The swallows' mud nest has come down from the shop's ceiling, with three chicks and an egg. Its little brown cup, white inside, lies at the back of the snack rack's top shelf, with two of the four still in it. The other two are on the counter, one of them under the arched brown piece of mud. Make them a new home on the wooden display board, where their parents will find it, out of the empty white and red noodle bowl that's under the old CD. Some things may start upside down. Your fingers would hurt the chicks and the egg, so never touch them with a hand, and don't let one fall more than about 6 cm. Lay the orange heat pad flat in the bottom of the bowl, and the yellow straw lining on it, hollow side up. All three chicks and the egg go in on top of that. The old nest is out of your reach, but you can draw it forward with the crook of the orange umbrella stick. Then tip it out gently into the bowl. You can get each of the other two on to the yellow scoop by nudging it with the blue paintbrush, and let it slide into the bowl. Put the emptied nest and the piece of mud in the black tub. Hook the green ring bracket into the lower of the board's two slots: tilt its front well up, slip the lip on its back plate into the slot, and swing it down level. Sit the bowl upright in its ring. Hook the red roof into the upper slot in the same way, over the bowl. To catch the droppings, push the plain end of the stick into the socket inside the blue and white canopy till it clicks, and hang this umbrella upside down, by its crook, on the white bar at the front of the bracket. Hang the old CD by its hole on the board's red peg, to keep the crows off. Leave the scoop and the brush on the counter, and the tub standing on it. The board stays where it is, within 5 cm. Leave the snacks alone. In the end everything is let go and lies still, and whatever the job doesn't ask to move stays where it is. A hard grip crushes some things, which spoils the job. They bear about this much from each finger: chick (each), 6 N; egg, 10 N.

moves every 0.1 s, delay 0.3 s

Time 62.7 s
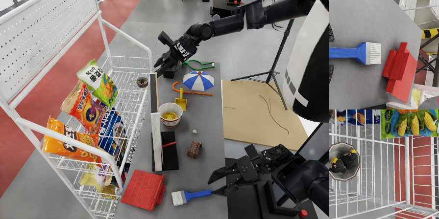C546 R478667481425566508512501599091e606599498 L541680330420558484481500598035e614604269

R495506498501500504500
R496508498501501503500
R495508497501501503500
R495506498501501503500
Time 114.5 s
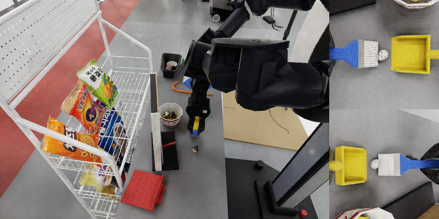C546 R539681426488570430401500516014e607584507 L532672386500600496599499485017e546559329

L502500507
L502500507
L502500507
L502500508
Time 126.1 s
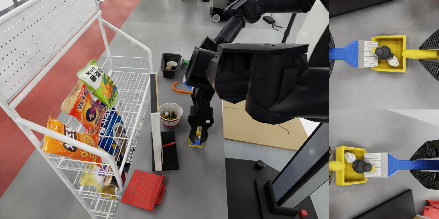C546 R538681403488571430401499516014e599590500 L533670372501600495599499485017e546555317

hold
hold
hold
L499495491
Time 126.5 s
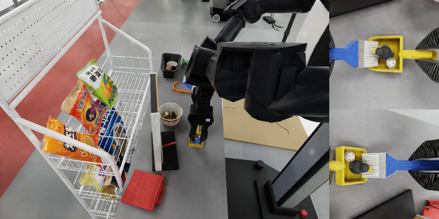C546 R538681403488571430401499516014e599590500 L533670373500600495599499485017e547554316

L497490481
R500495502496500501490 L494487472502499500490
R501491504491500501490 L494487468504499500490
R500486511487503502490 L498495468509497500490
R499481514485506502490 L501502471514496500490
R497480516489512502490 L504508471517495499490
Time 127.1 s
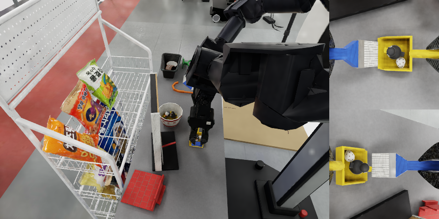C546 R538679403488566426401499515014e602590501 L532666365501600498599499485017e550552306

R496480515495518501490 L505510473517496499490
R497478511497519501490 L506511474517495499490
R499478509498518500490 L506511475517495498490e548522450
R498482509499518500490 L506512474517495498490e548524457
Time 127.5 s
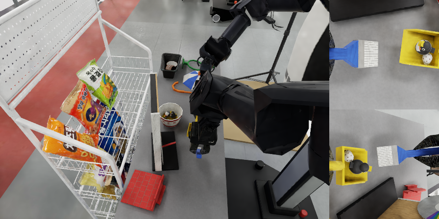C546 R536672409473554421405500532014e610588506 L532667356500598522599502489017e562554283

R498482509500519500490 L506514475518495498490
R499485509499519500490 L507514474518495498490
R499487509499518500490 L507515472517495498490
R498491510499518500490 L507515473516495498490
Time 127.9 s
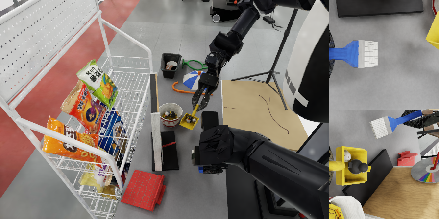C546 R534665414451554431418499557014e618583511 L533670348499588547600504494017e579561266

R497492510499519500490 L507516473516495498490
R498496510499519500490 L508518474517495497490
R498497509499518500490 L508522473515496497490
R500499504499511500490 L508518482508498497490
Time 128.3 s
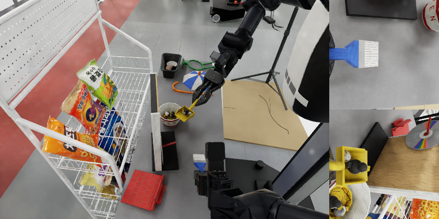C546 R533661420434553447438499578014e622582512 L534673340497572569600504501017e588567261

R500499502499509500490 L508519488504499498490
R498500506500511500490 L504515495505499499490
R500499504499510500490e504511496 L504518493504499499490
R500499502499507500490e504508497 L504513495
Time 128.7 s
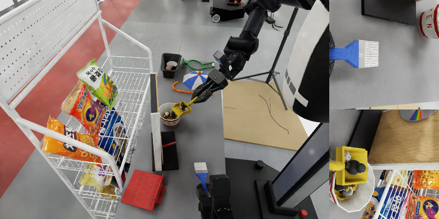C546 R531661423424553462454499589014e624584511 L536679333495560579600502505017e586574264

R499499502499505500490 L504511497
R498499502499504500490 L502508500
R499499502499504500490 L500508501
R499498502500504500490 L500508501
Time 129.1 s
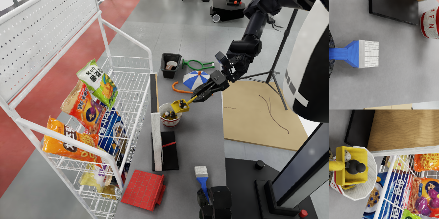C546 R531661425420553470465499594014e624586510 L537684331495558581600501506017e583579267

R498498501500504500490 L500508500
R498498501499504500490 L500507500
L500504500
L501501500501499500515e504504499
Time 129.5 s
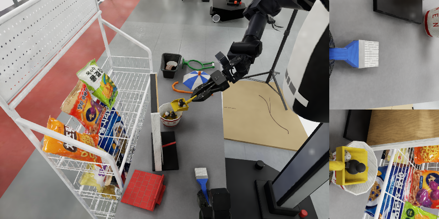C546 R531661426419553475470499595014e624588510 L537687331495558581600501506017e582582268

R499498499 L500500500501499500515e504503498
R499498499 L501501499500500499512
L501501498499500499506
hold
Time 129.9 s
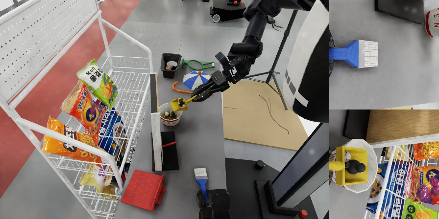C546 R531661426419553476472500596014e624588510 L537688332494557582600501506024e582583269

hold
hold
hold
hold
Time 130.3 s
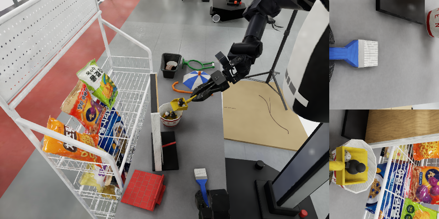C546 R531661426419553476472500596014e623588510 L537689332495558582600500506030e583583269

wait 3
R499501500501500496490
R497503499503500492490
R492499497504499488490
R491498496505499485490
R487491497506499485490
R486489497505499484490
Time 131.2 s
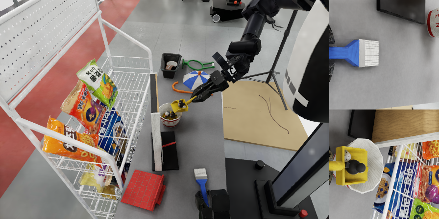C546 R531664426426564478472501596014e619588509 L537689331495558582600500506030e583583269

R485489499505499483490
R484489501506500483490
R484489502507500484490
R485490501506500484490
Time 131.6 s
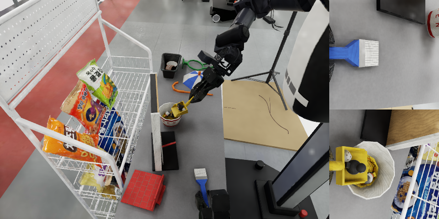C546 R529661424446582482471502596014e606586505 L537689331495558582600500506030e583583269

R485490501505500484490
R487492502505500485490
R488493503505501487490
R489494503505501488490
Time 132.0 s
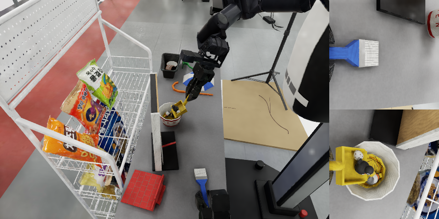C546 R525658422469594489471502596014e590583496 L537689331495558582600500506030e583583269

R490495503505500488490
R490495503505500488490
R491496503505501489490
R491497503504501490490
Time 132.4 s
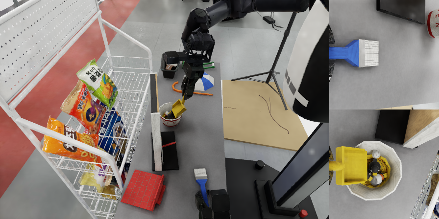C546 R522655422487599495471501596014e577578485 L537689331495558582600500506030e583583269

R493499504503501493490e484479481
R493499504503501494490e485477480
R493497505504500493490
R495498504503500495490
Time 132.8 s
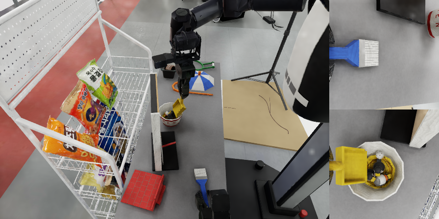C546 R520653421501600498471502596014e568573474 L537689331495558582600500506030e583583269

R496500506
R499501505
hold
hold
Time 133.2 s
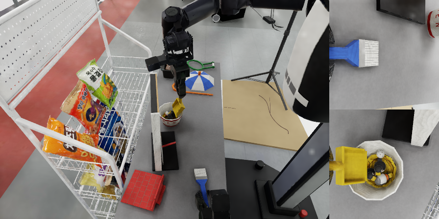C546 R518653421508600502472501596014e565568468 L537689331495558582600500506030e583583268

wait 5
R505492501499500504490 L500492500
R509483503498500508490 L500484500
R509475501497501513490 L498473500
R507472496497503516490e525483544 L499467500
R506483503497505517490e529488542 L498469500
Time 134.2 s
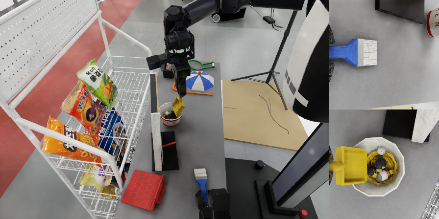C546 R519650423503600501473499596014e568566475 L537686331495558581600500506030e585580267

R505495513499506517490 L498475500
R508507523499508515490 L499487501
R510510524498507515490 L499495501
R511514528498508516490
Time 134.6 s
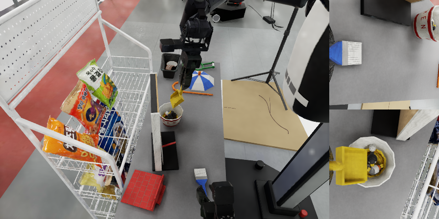C546 R520644427478598500481496598014e579564492 L537675331495558581600500506030e589574262

R512516527498508516490
R512521524498507515490
R512525522498507514490
R513532516498508513490
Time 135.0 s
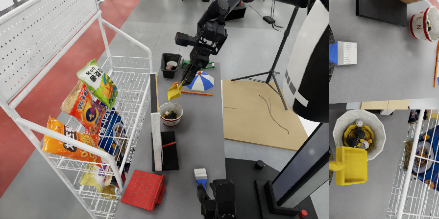C546 R521648439455589502494495600014e595569505 L537673332495558582600500506030e590572261

R512537511498508513490
R512529504498505508490
R511530503499504506490
R503529503499505509490
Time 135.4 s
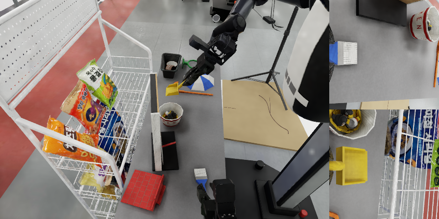C546 R522658447436577507506497600014e608575510 L537673332495558582600500506030e590572261

R508535502499504506490
R507529502499503503490
R504522502e505517494
R502517501500501502490e505515495
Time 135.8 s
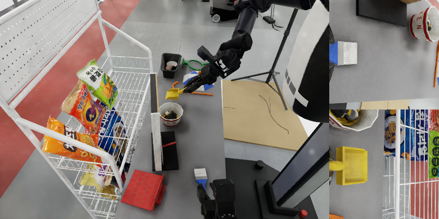C546 R525669448429569510512499599014e611583508 L537673332495558582600500506030e590572261

R500511501
R500509500
R500508500
R501508500
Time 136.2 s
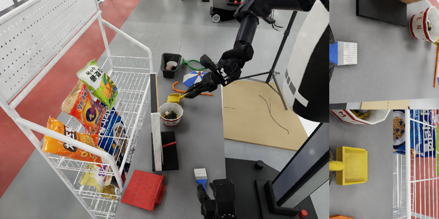C546 R525676449427568511514499599014e612589506 L537673332495558582600500506030e590572261

R500508499
R500508500
R500508499
R500504500
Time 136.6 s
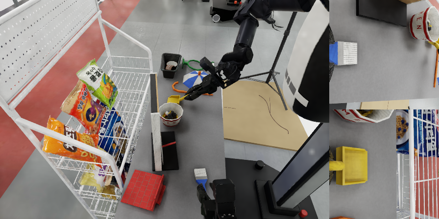C546 R525679449427568511514499599014e612591505 L537673332495558582600500506030e590572261

R500501499499500500519
R501500500499500500519
R501500501500501500517
R501500501500501500508
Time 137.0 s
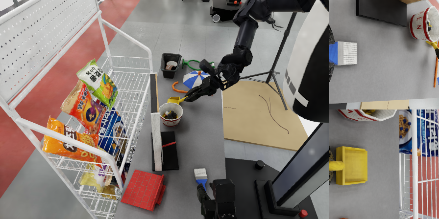C546 R525681448427568511514500599015e611592505 L537673332495558582600500506030e590572261

hold
hold
hold
hold
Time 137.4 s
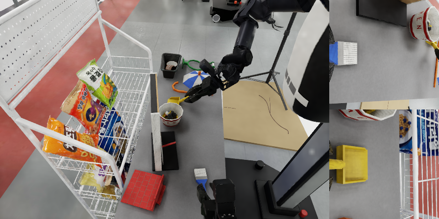C546 R525681449427568511515500599031e612591505 L537673332495558582600500506030e590572261

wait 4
R504489499
R508478498
R513469509
R517467521
R515479531500499500500
R511492532
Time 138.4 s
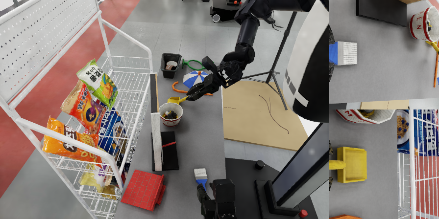C546 R529674449427568511515500599031e615587508 L537673332495558582600500506030e590572261

R511498536
R508500523
R507499522501499499493
R509499528500499500493
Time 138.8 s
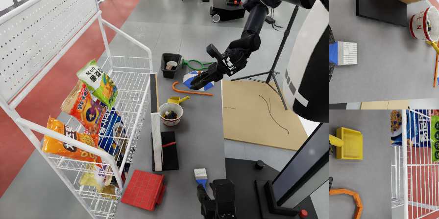C546 R534669463427568510514500599031e625577514 L537673332495558582600500506030e590572261

R511498540501500500494
R508500525
R508501525
R509501528
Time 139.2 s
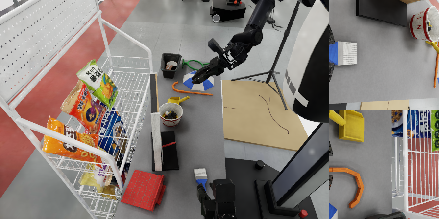C546 R537668473427567509513501599026e632570516 L537673332495558582600500506030e590572261

R512501540
R508501525
R508503525500500499500
R509503529
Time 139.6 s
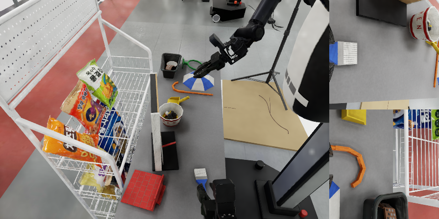C546 R540667484427568509512500599025e638565517 L537673332495558582600500506030e590572261

R512503543
R508503526
R508504526501500499500
R510505529
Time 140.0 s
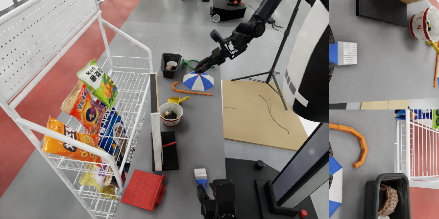C546 R543668495427568508511501599025e643560517 L537673332495558582600500506030e590572261

R513506541
R509505526
R508505526501500499500
R509506530e498495500
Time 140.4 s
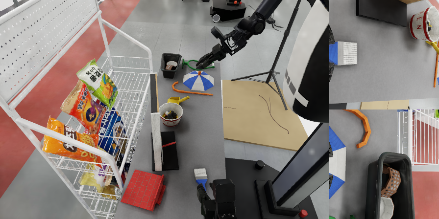C546 R546669506427568507511501599025e645557516 L537673332495558582600500506030e590572261

R513508541e497495500
R509506526
R508506525501500499500
R508507529
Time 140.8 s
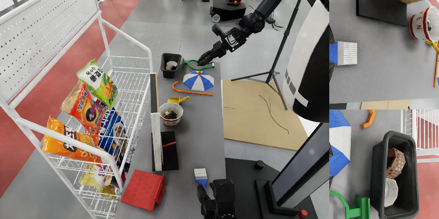C546 R549671517427568507510501599025e646556516 L537673332495558582600500506030e590572261

R511509539501500500500
R509507525
R509507525
R508507526
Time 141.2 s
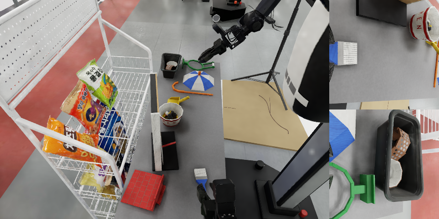C546 R551673528427568506509500600025e645556516 L537673332495558582600500506030e590572261

R510508530500500499500
R508507524
R505505516
R505504513
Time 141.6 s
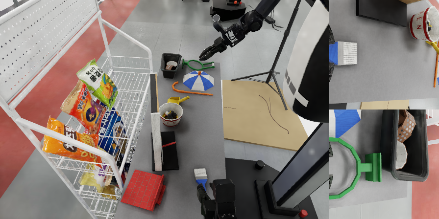C546 R554676538427568506509501600025e644558516 L537673332495558582600500506030e590572261

R504504511
R505504512
R504503509
R504503508
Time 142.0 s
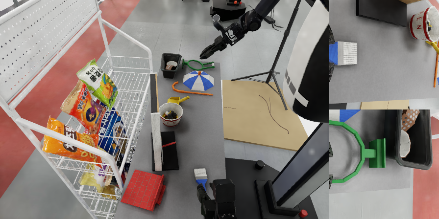C546 R556677543427569506509501600025e643560517 L537673332495558582600500506030e590572261

R503503508
R503503508
R503502507
R503502504
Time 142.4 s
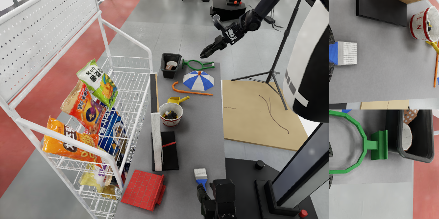C546 R557678546427569506509501600025e643561517 L537673332495558582600500506030e590572261

R502502502
hold
hold
hold
